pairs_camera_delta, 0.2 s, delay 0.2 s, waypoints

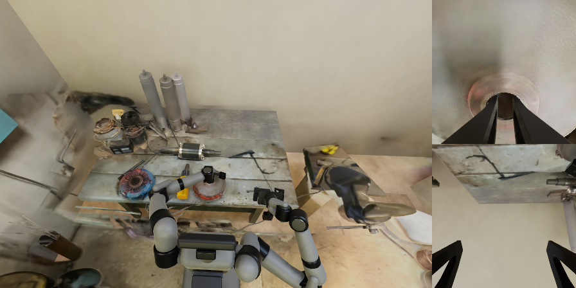R 244 222 909, 5 -24 97, -100 -6 3, 89. L -46 257 1268, -1 65 76, -7 76 -65, 16. Camera 1218, 1 -62 -79

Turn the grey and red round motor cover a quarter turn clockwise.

L: position x=+5 y=-12 z=-5 rotation rx=+1.9 ry=+0.7 rz=+0.6 grip=+26
